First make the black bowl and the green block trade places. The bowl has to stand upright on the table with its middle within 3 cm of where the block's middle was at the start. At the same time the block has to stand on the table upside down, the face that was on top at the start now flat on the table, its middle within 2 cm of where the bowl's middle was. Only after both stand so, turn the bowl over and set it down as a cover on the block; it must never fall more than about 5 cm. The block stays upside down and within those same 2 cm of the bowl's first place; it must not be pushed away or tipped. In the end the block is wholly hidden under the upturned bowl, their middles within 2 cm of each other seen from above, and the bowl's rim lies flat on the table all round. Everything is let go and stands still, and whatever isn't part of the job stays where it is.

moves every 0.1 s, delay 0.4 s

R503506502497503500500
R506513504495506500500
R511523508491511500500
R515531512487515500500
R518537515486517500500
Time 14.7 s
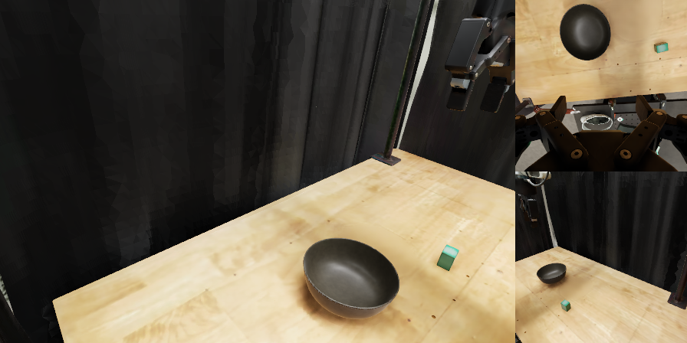C529 R577534353492599485587514547087e657443273

R520540517485518500500
R516534515488515500500
R515533516488515500500
R515532517489515500500
R514531517489514500500
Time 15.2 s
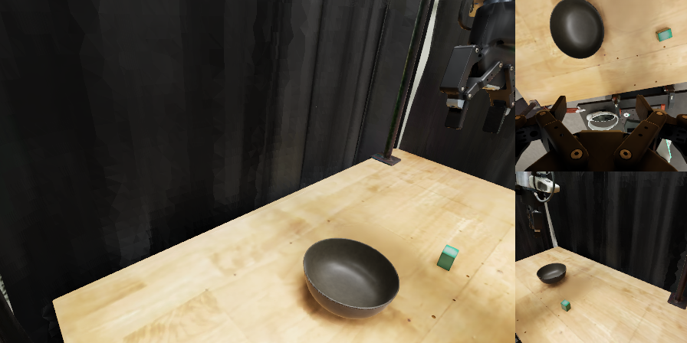C529 R584547357489595472594519529087e654443280

R515533520489515500500
R516534522489515500500
R515534524489515501500
R516535525489514501500
R517535526489514501500
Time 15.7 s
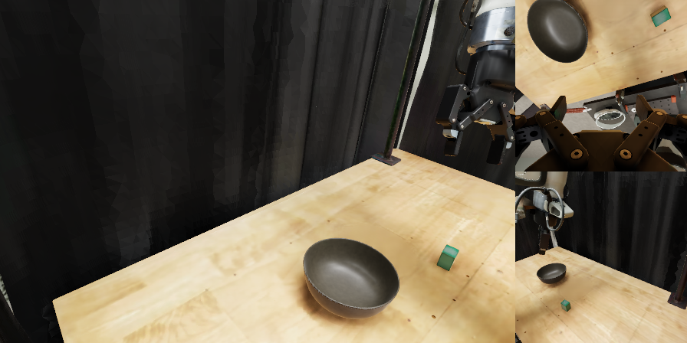C529 R592560361484591461597521509087e649445291

R517535526489513501500
R517535526488513501500
R517536526488513501500
R516534524487512501500
R517534523487513501500
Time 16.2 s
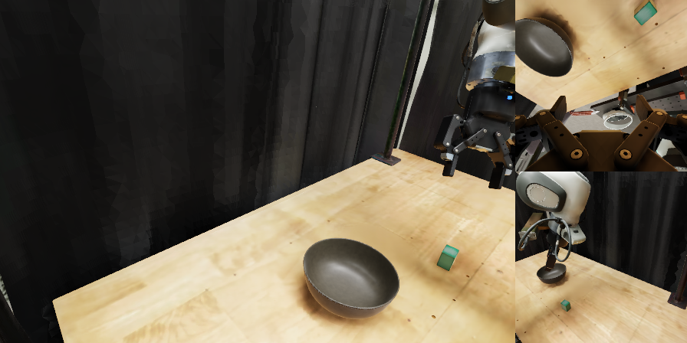C529 R601574367476585453597520488087e645449305

R517534524486514502500
R515530522487512502500
R515531522486514501500
R515533522486515501500
R511526519488513501500
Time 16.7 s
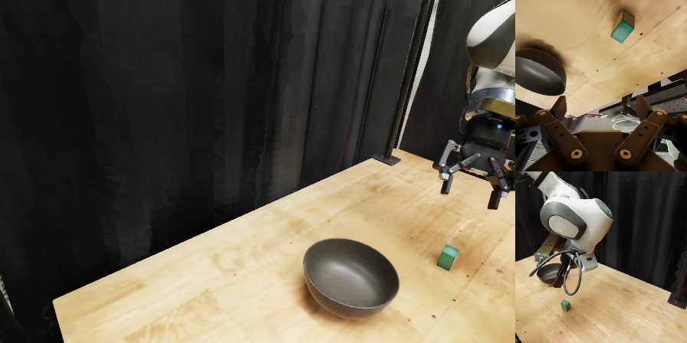C529 R609588374467577446593517468087e643457320

R510525518487513501500
R508523517487514500500
R506519516487513500500
R505518513488512500500
R503515511489511500500
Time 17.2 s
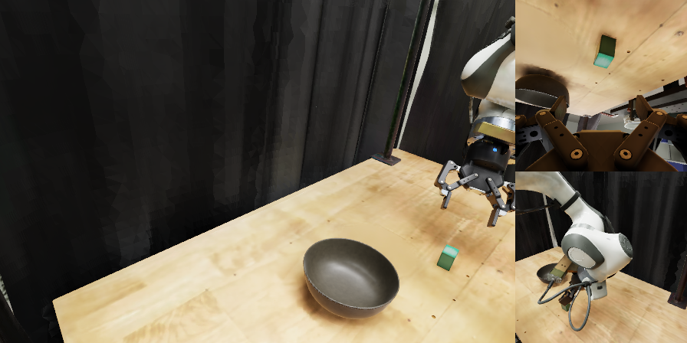C529 R615600378457569442586512451087e643468333

R501512509491510500500
R500509508492508500500
R499505507494506500500
R499504507494505500500
R498504506495505500500
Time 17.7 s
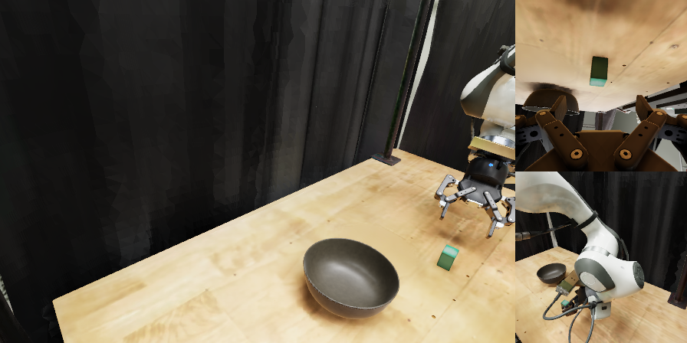C529 R617608380449562440579505438087e645476340

R498504505495506501500
R499505504495506501500
R499502504495504501500
R499500505496503501500
R498497505497502501500
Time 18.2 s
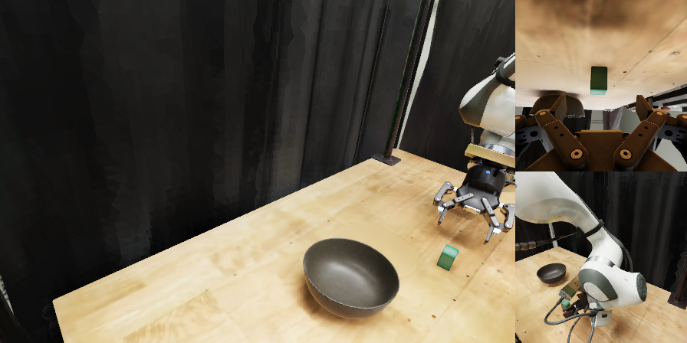C529 R617611381447560440576502435087e645480343

R497496505498502500500
R497495505498502500500
R498495504498502500500
R498496504
R500498502
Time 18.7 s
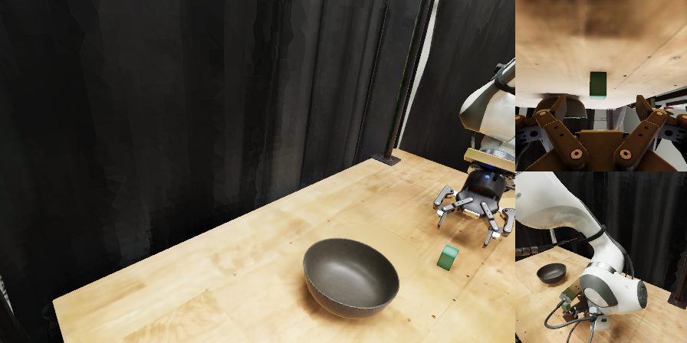C529 R618612381445558440574501433087e646481344

hold
hold
hold
hold
hold
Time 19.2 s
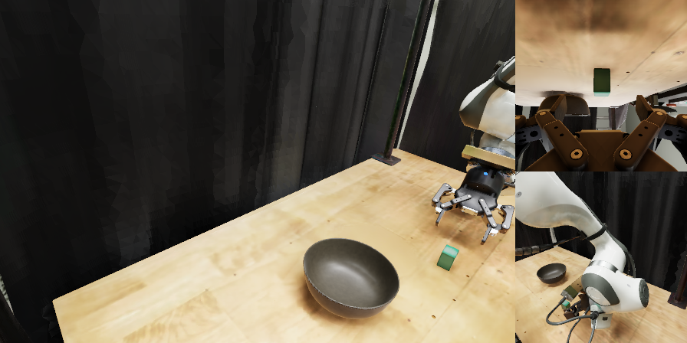C529 R617611382444557440573500432087e646482344

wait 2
R496503496
R492506492
R487511486500499500486
R483515481500498500486
R481518478501498500475
R482519478502499500485
R486517482503499500481
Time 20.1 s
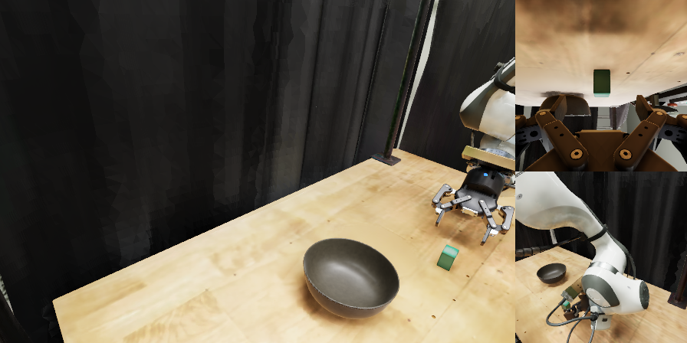C529 R616612381444557440573499431085e645482345

R490514485503499500488
R494509489503499500460
R496506493503499500460
R497504495503499500460
R497504495504499500460
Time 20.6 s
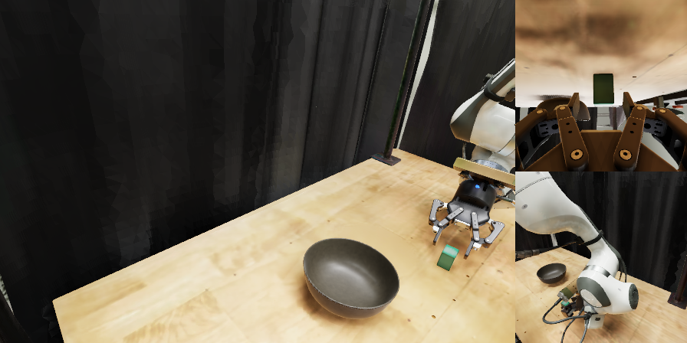C529 R610617375444555438573498432054e643484345

R497504495504499500468
R498504495504499500471
R498504495503499499471
R498504496503499499471
R498504496
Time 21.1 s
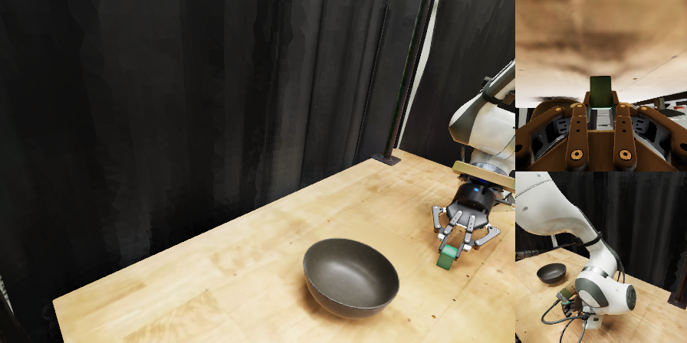C529 R610617375444555438573498432028e643484345

R499504496
R499504496
R500504497
R498498499501500498490
R496491500501501497490
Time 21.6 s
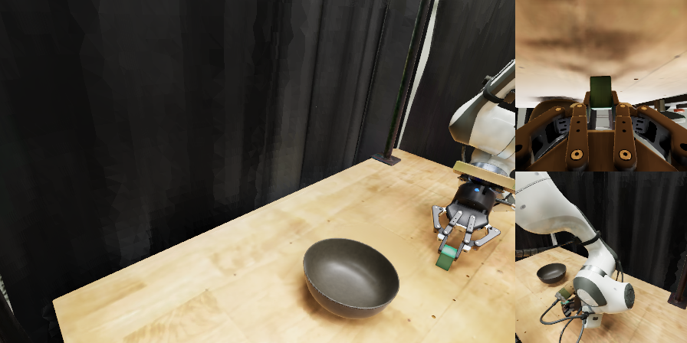C529 R609617374444556439574500433028e643483344

R491484503504502493490
R487476506506503490490
R482472508508505486490
R480468509509506484490
R485471507507506486490
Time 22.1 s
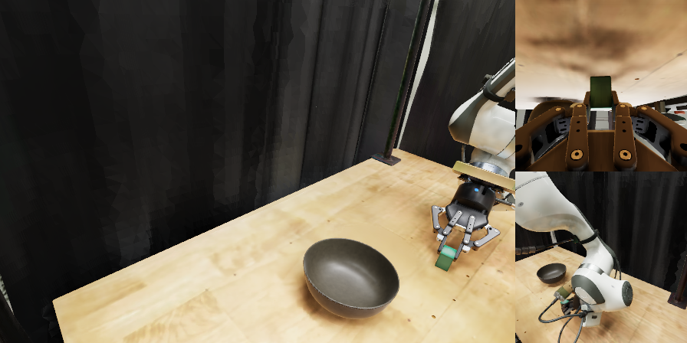C529 R608617374446560441574500433028e641479341

R491474504505506489490
R497480503503505491490
R503484503501504493490
R505487502500503495490
R506488502499502497490
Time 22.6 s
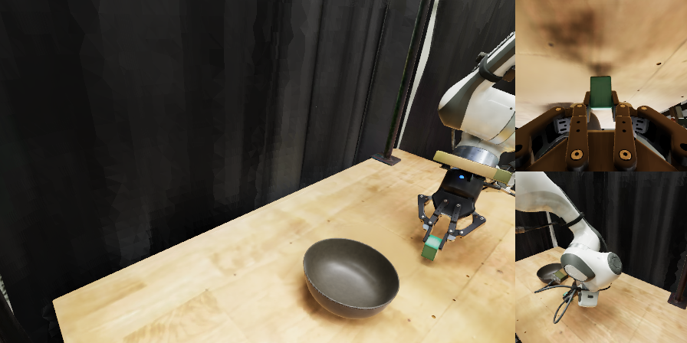C529 R600612378454574451571497429028e636472335

R506488502498502497490
R506488502498501498490
R505488502
R504489501
R503491499
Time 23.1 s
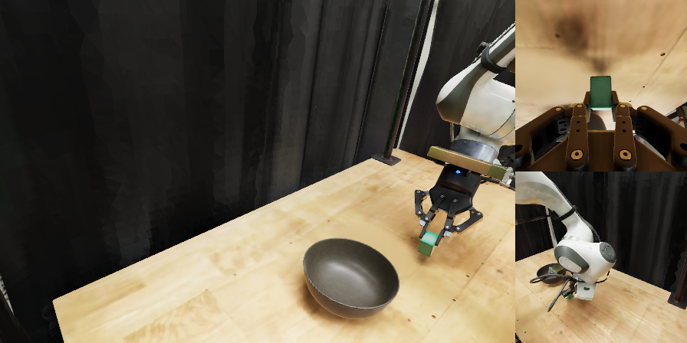C529 R599611378456577454568496427028e635468331

R501494498
R500498499
hold
hold
R500502501
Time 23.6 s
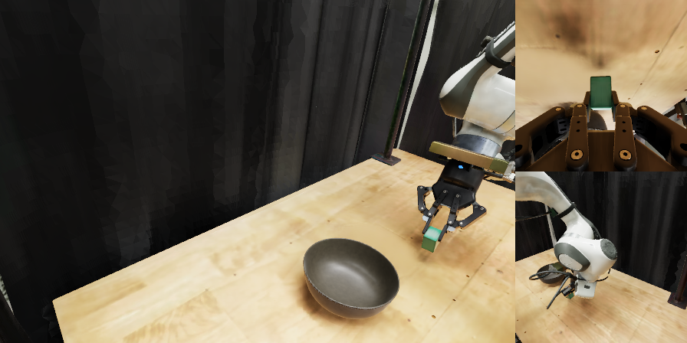C529 R601608378457578454568494427028e635467330

R500502501
R500502501
R500502501
R500502501
R500502501
R500502501
R496501503502501497490
R492500505504502493490
R485499509508504488490
R479496512512505484490
R473492514514506481490
R470490514515506480490
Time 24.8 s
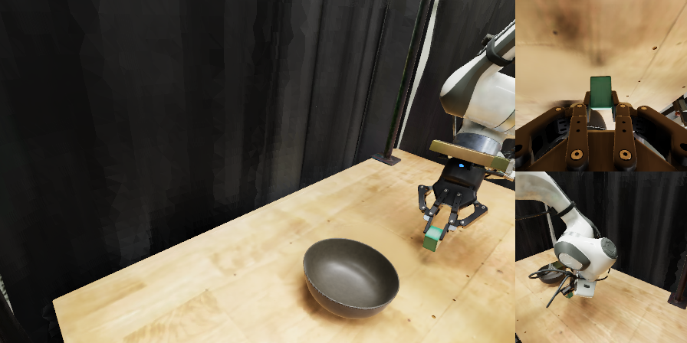C529 R600608378458578454567492426028e634466329

R469489513516507480490
R469490514516507480490
R469492516516508480490
R468493518516508480490
R466495521516508480490
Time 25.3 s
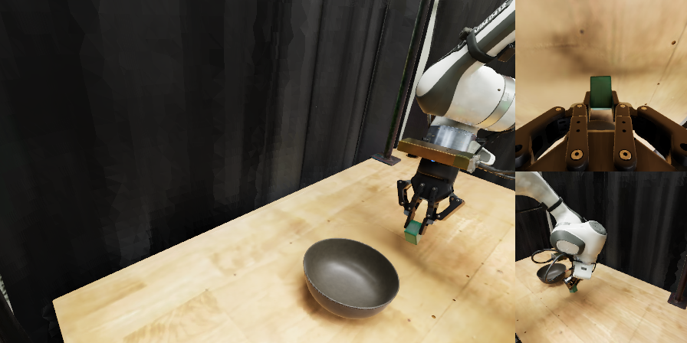C529 R589607385479593470560488421028e626465322

R464498524516508480490
R464503526516507480490
R463507527516507479490
R465509526516507478490
R466510526515507478490
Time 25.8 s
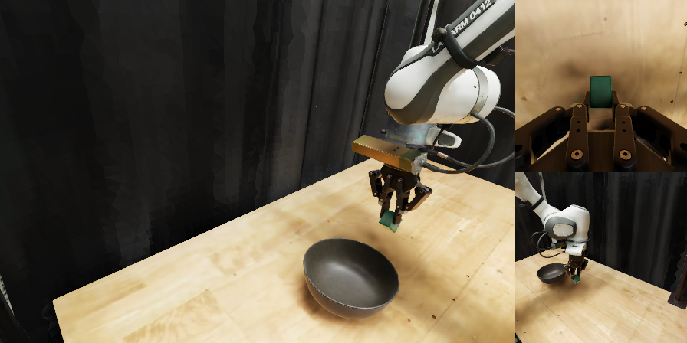C529 R577603388502599487550488415028e615466314

R467511525515507478490
R469512525515507478490
R472514524514506479490
R473517523514505479490
R477521520512504483490
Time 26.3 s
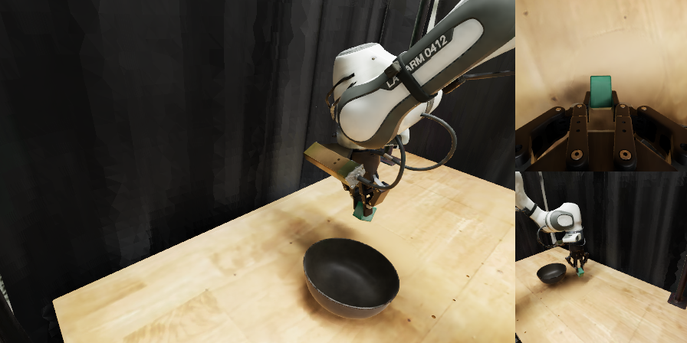C529 R563604395531595506539493408028e599478309

R480524518510503486490
R486527515506502490490
R490527513504501494490
R494525510501501497490
R496522508
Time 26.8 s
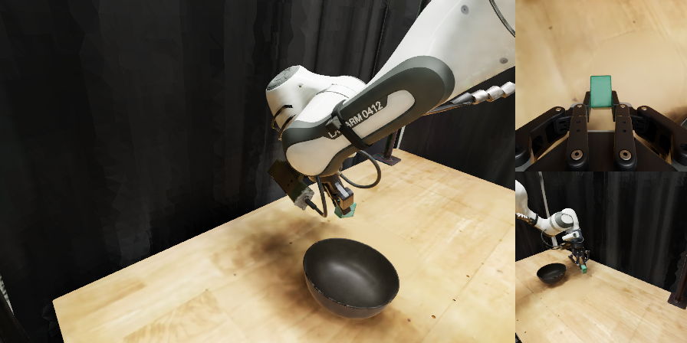C529 R555608400552583517532500405028e588495308

R498518506
R499515504
R499511502
R499509501
R499508500497501501533
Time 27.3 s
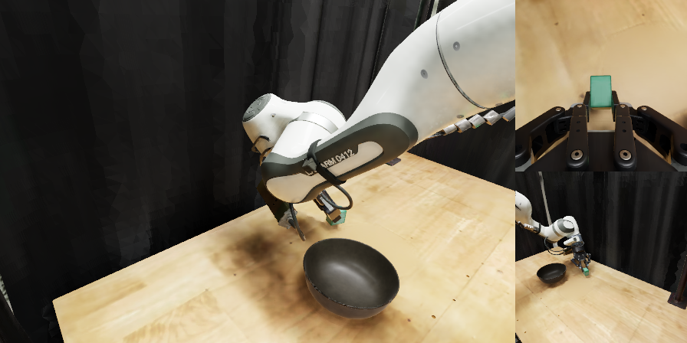C529 R553614402557580520531502405028e585506309

R499508500497501501533
R500508500497501501533
R499508500497500502525
R496498496497500503519
R492487493496500504511
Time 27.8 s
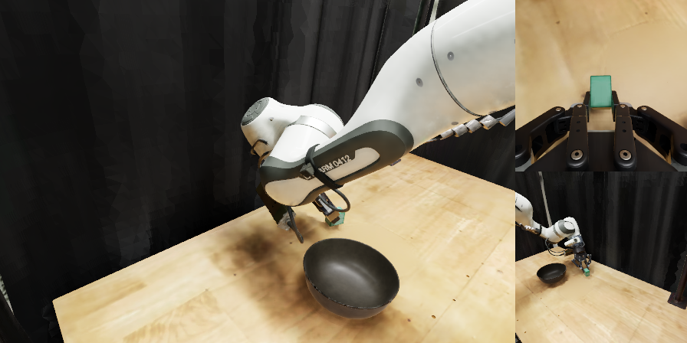C529 R553615403557579520531502405040e584508310

R487471486494500507508
R485458478491501510506
R483449467486501514512
R484446457482501518508
R487452448480501520512
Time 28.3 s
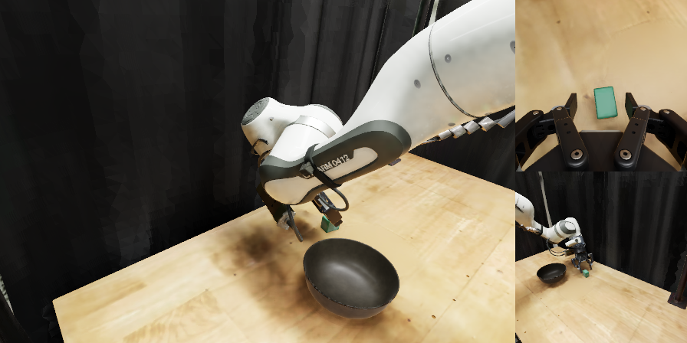C529 R551613404555581519531502405068e586504311

R490459443478502521505
R494471441479501521509
R498481444481501520500
R501489452484500516500
R502497459487500515500
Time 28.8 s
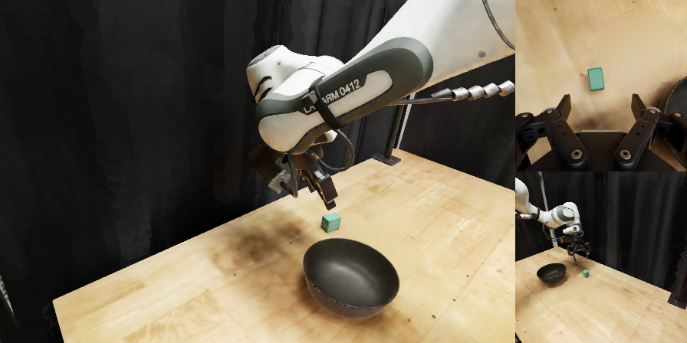C529 R543596393537593503529491405083e591491310

R502502465489500513500
R502504469491500512500
R502503473493500510500
R503501478495500508500
R503501480496500507500
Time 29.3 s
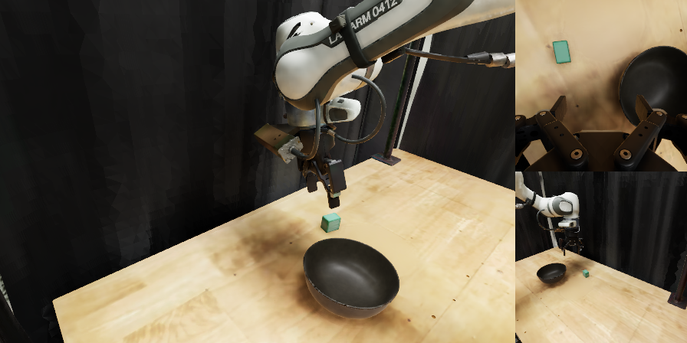C529 R541593382522597486529480407087e597480310

R503502481496500507500
R503503482496500507500
R503504482496500507500
R504502484497500506500
R504500486498500505500
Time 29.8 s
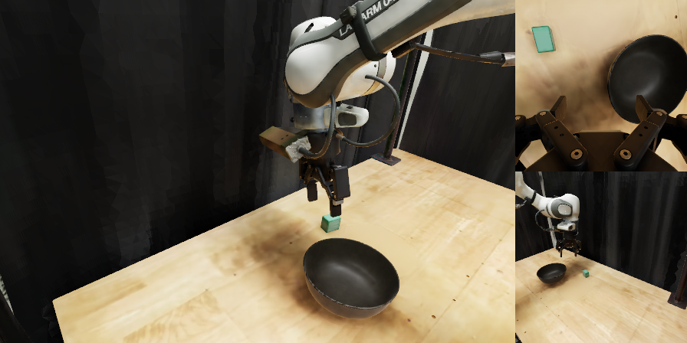C529 R540595377515597480530476408087e599478310

R504498488499500504500
R504498489499499504500
R504498489499499504500
R504498489499500504500
R506499490
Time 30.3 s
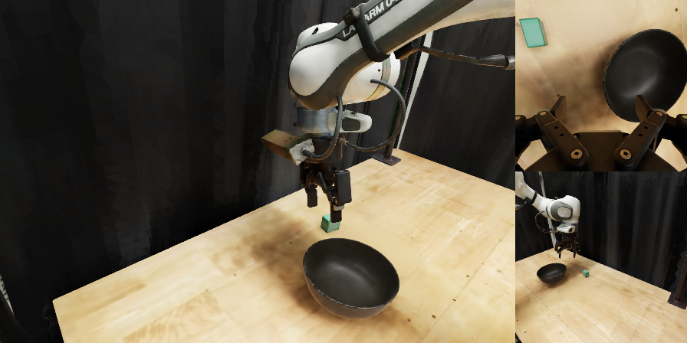C529 R540596376511597477531475408087e600477310

R508501491
R508503493
R506505496
R503504498
R501503500
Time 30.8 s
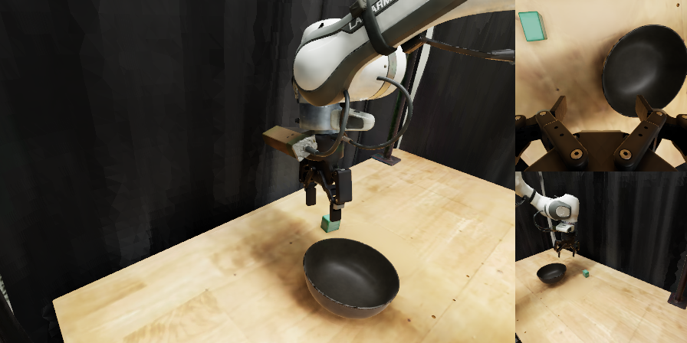C529 R539595374507597477532476408087e602475310

R499501502
R498500502
R498500502
R498500502
R498500502
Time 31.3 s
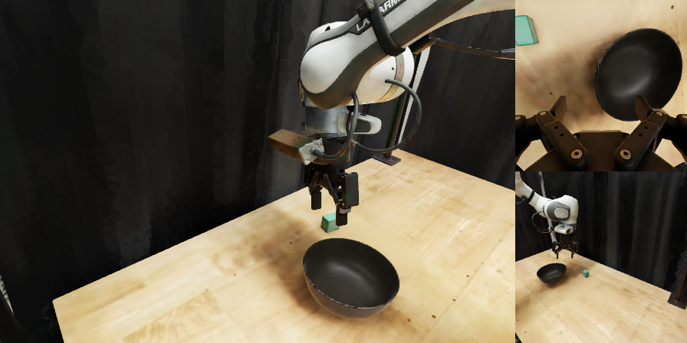C529 R541596372508597476532475409087e603473309

R498500502
R498500502
R498500502
R499501502
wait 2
R500502501
R501510500
R502518498
R503529496500500499482
R504537495500499499482
R504540493501499500463
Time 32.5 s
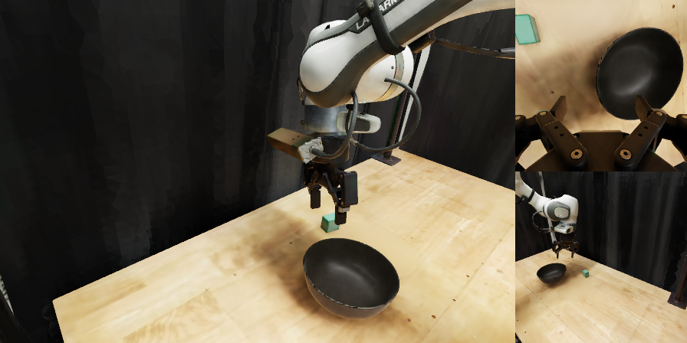C529 R541596373508597476532475409087e602474310

R504539492501499500473
R504531492500499500469
R504523493500499501478
R503512496500499501460
R503505497500500501462
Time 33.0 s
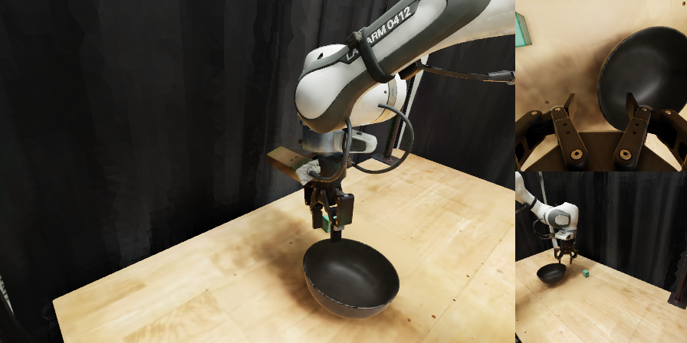C529 R542609371509597476531475409052e599478311

R502501498500500501465
R502500498500500501471
R502500498501499501480
R502500498501499501490
R502500497500499501494
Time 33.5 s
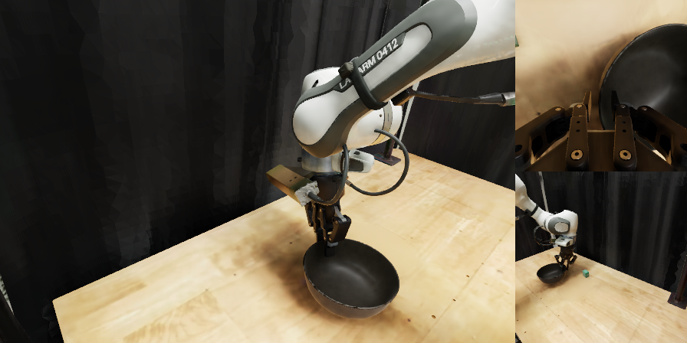C529 R542613370510597476531474409019e597481311

R502500497500500501494
R502500497500500501494
R502500497
R502500497
R502500497
